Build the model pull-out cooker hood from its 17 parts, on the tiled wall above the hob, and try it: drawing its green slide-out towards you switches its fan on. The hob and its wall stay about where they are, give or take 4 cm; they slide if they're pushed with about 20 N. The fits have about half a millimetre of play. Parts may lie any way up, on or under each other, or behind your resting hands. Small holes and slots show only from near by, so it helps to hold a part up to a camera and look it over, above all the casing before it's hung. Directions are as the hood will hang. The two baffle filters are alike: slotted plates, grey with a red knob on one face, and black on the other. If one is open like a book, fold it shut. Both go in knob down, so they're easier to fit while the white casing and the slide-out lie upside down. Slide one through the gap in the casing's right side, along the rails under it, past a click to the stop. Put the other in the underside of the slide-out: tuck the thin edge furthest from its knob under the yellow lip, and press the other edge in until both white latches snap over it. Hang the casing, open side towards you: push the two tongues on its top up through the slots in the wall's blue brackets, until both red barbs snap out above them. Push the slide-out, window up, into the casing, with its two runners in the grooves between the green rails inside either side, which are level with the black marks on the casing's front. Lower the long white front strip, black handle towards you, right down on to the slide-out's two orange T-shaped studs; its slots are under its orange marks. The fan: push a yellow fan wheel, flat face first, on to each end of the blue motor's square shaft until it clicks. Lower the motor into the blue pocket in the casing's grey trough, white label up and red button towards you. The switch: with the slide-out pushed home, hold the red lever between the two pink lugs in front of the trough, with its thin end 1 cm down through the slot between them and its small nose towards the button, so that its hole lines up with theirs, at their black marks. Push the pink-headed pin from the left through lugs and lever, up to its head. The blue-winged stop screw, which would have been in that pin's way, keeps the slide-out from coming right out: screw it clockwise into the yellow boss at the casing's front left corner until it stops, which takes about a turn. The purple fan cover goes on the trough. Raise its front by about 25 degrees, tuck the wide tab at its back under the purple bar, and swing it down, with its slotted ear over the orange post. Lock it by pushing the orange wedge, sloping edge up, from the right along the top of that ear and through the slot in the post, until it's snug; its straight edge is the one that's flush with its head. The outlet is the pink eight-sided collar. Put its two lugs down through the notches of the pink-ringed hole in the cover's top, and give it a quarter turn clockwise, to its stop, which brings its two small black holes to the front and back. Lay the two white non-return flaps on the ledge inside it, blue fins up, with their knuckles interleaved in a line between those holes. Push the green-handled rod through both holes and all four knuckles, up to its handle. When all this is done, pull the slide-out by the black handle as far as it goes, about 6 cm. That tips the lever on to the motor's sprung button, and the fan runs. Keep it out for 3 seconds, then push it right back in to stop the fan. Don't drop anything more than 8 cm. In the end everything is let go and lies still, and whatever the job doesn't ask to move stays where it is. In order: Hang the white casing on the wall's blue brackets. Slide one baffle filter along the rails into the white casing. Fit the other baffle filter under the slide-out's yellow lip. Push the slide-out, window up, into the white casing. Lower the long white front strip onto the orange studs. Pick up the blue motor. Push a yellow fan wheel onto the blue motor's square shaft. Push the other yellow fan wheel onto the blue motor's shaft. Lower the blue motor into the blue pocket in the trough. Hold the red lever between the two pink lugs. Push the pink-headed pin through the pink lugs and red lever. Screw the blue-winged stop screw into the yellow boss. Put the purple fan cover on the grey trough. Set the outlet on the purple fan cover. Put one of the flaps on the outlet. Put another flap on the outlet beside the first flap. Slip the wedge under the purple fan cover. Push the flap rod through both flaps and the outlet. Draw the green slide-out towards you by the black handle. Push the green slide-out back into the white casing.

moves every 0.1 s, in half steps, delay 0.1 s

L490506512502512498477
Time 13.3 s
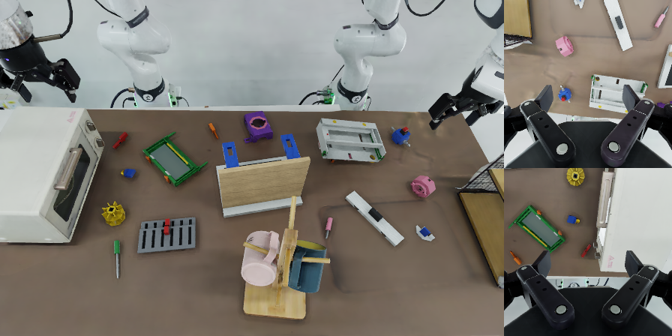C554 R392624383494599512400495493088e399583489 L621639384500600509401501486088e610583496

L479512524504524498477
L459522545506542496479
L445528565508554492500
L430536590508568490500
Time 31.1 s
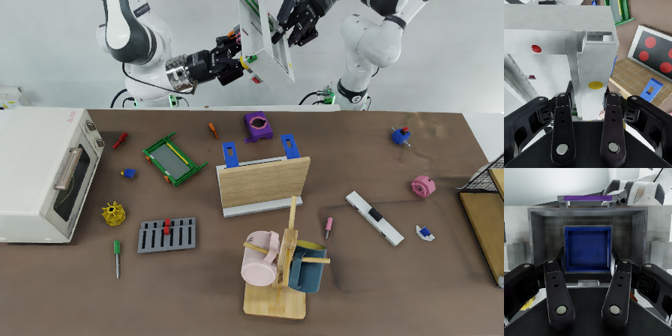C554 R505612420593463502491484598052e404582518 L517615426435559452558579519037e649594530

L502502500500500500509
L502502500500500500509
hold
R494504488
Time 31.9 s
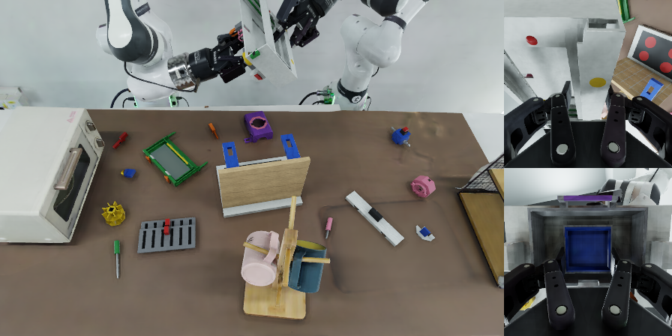C554 R506611422592462504490485598052e404582518 L517615426435559452558579519045e649594529

R496502492
hold
hold
hold
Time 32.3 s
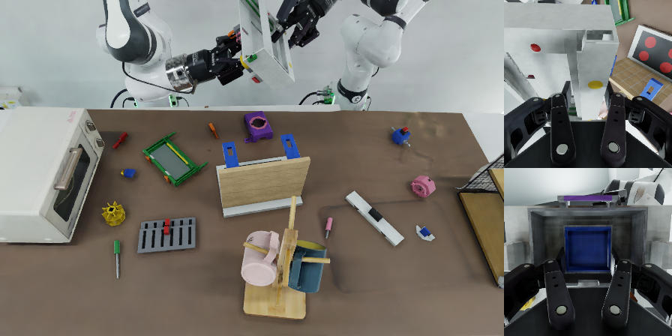C554 R505612420593463502492484598052e404582518 L517615426435559452558579519045e649594529

hold
hold
hold
hold
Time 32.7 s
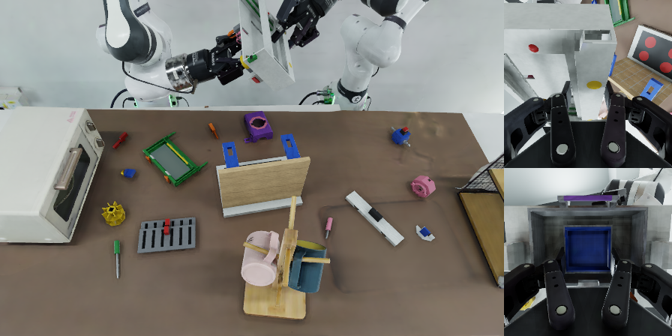C554 R505612420593463502491483598052e404582518 L517615426435559452558579519045e649594530

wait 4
L508492504
R500502500 L514486510
L524478517
L533474523
L549464533502498498500
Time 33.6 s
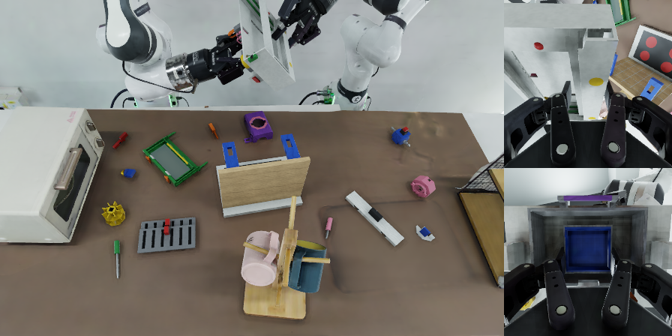C554 R505612421593463502491483598052e404582519 L519613427435559452558580519045e651595531

R498502498 L563452541
R498516500488494508490 L585460538510482498500
R498528502474488517490 L601472528518466498500
R498548504455478527490 L620496509528448497500
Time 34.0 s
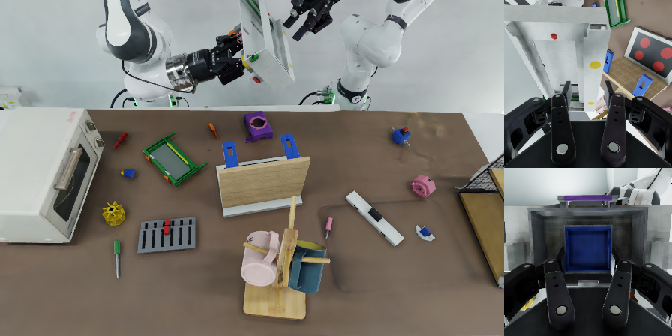C554 R505614422595469506489486598052e404582518 L529607432436560452556579525045e656601538

R498562502443472533490 L630516495536436497500
R498578500435466535490 L634532481540428497500
R500586500431462534490 L635540473544424499500
R504590500431458534490 L631548467546424499500
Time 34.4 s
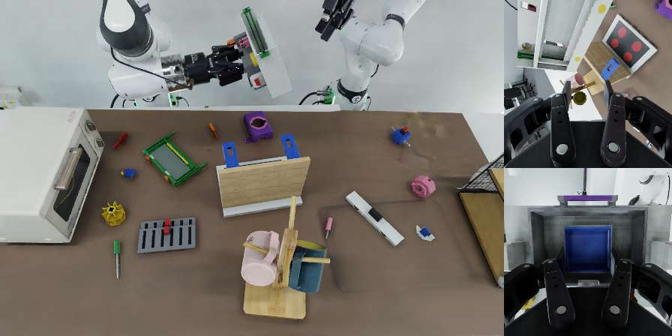C554 R504623424597494523477509597052e405581514 L547611431452569447545572553045e654606549

R506592502431456536490 L627550465546422501500
R510594500431456536490 L623552465546422501500
R512594502429456538490 L619552461548422501500
R512596504429456538490 L615554455548422499500
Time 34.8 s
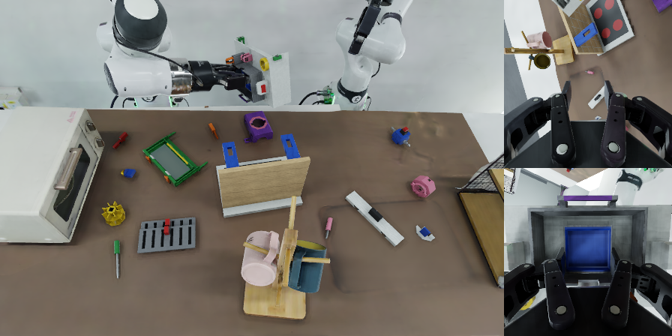C554 R503639425586533539450534579052e406581507 L571621427473582450513555583045e644605558

R510596506431454538490 L611556447550422499500
R510598508431454538490 L609560438552422499500
R510598508433454538490 L608560434552422499500
R512600508433452540490 L604558434552424499500
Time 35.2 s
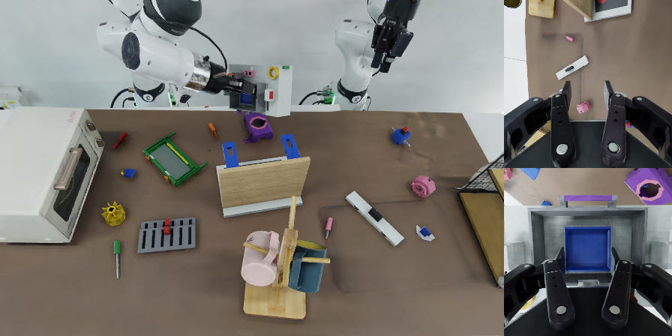C554 R502652425568564537429543556052e408581506 L587630423488591461482537591045e635601559

R510602510433452542490 L597556436550428499500
R508600510435452543490 L587550440546434501500
R504600510435452543490 L579544444542438501500
R500604506435452545490 L565536449538446501500
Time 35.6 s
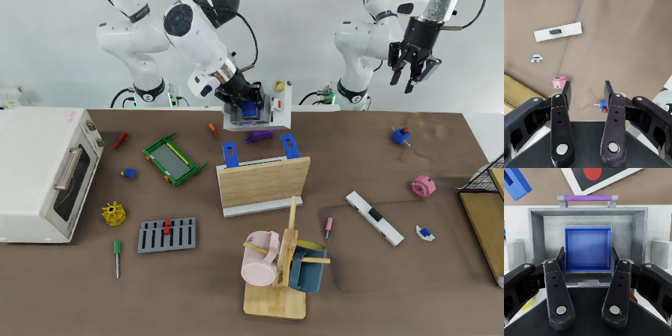C554 R503665423542589519410537525052e410582508 L603639417497598479450517585045e625592549

R494608502435454547490 L555530455534452501500
R494604490437456549490 L541522461530460501500
R497598478437458549490 L531518467526466501500
R507572440457468537490 L517508472520476500500
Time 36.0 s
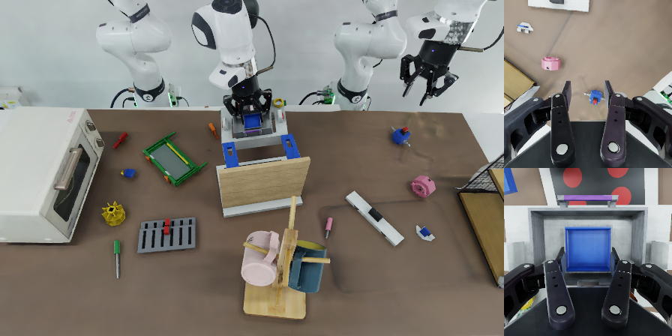C554 R503677420516598489401515494052e413582510 L612644414500600493432505573045e620586538

R518552404475476523490 L507502476514484500500
R523532380496486510490 L500498480510490500500
R529524369506490502490 L498498484506494500500
R533524389512494498490 L498498486506494502500
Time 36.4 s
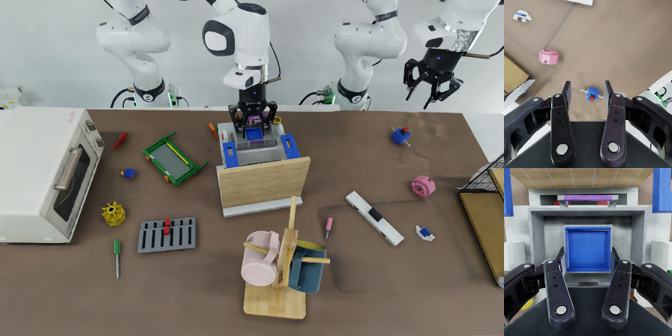C554 R504681407504595469401499483052e414583501 L614645412501600497427502569045e619585534

R530526413514494500490 L498500486506496502500
R523518437508494500490 L498500486506496500500
R513514462506494502490 L498502486
R506518490506494506490 L498502490
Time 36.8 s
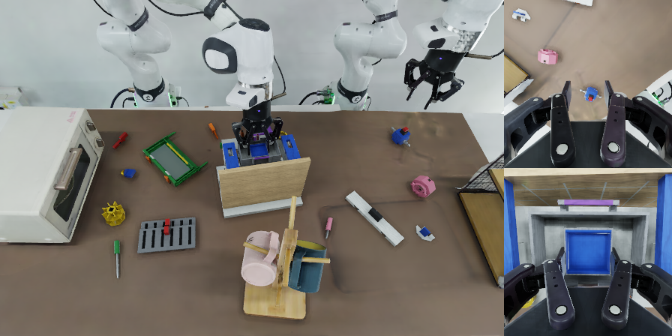C554 R508681394507596472401502483052e414586485 L614645411500600499426500567045e618584532

R502518508506494506490 L498502496
R500518510504494506490
R500520510506494506490 L500498506
R500520510506494506490 L500496506
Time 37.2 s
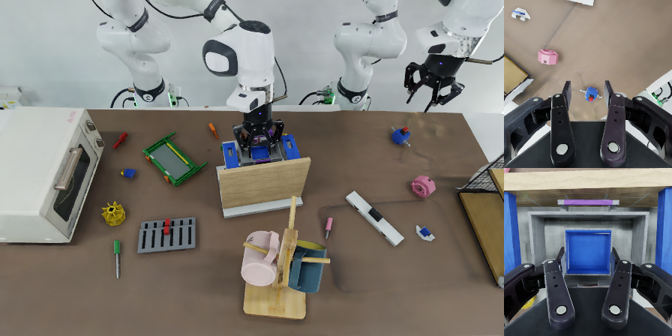C554 R508681392507596473402502483052e414587483 L614646410500600501426500567045e617583529

R502518508506494504490 L500496506
R502514504504496502490 L500498506
R502508500 L500498506
R500504498 L500498506
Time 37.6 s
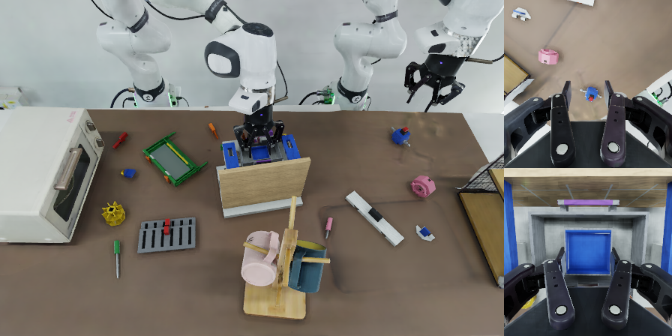C554 R508684394505597475402500481052e414587481 L614645410500600501426500567045e617583529

L500498506
L500498506
L500500506
L500500506
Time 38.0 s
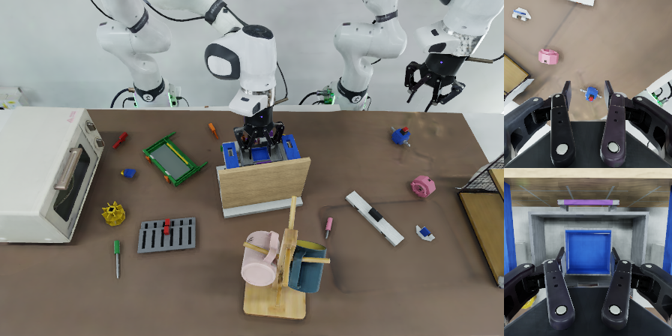C554 R508684393505597475402500481052e414587481 L614645410500600500426500567045e617583529

L498502506
L498504504
L498506502
R496498500 L500504500
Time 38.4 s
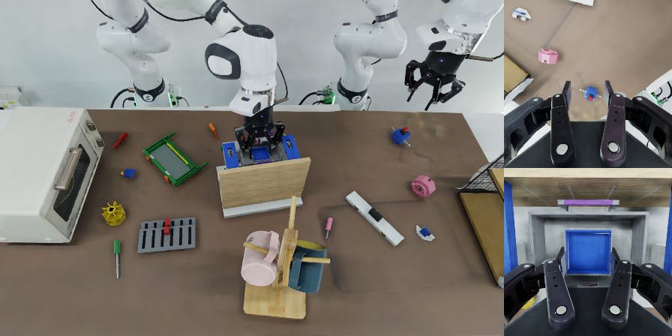C554 R509684394505597475402500480052e414587481 L614645410500600500426500567045e617584530

hold
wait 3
R498494498
R498488492502500502490
R500484488504500502490
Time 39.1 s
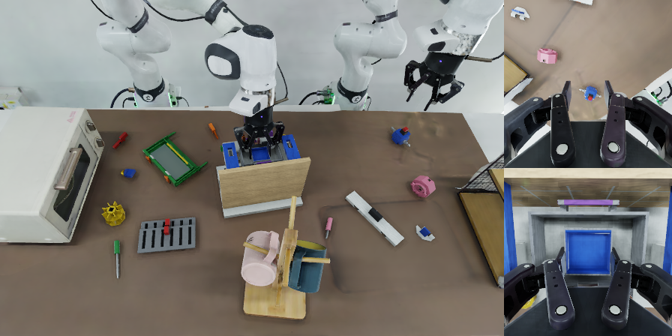C554 R508684393505597475402500481052e414587481 L614645411500600501426500567045e617584530

R502482486506500502490
R506488488506500500490
R508496494506500498490
R510496494
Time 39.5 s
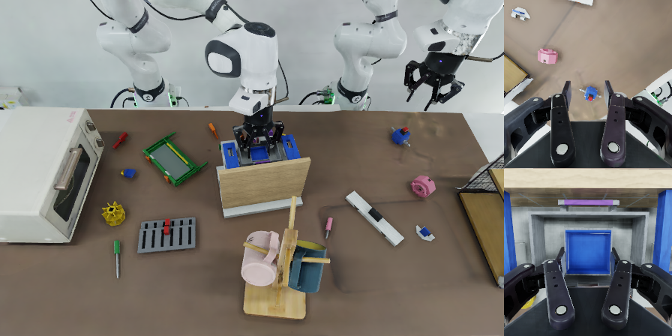C554 R507682392503597476402498481052e415588480 L614645410500600500426500567045e617584530

R510496494
R510496494
R510496494
R510496494
R508498498
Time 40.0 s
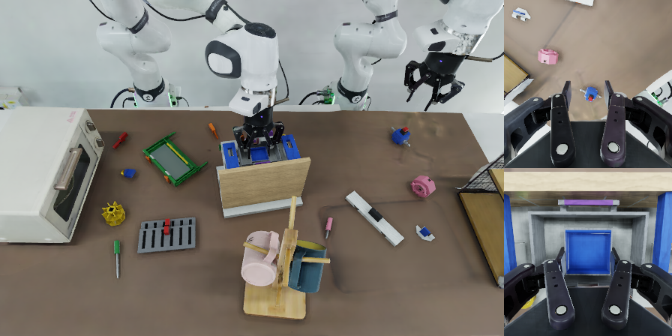C554 R508681391503597477402499481052e415588479 L614645410500600500426500567045e617584530

R506504504
R506506504
R504506504
R504506504
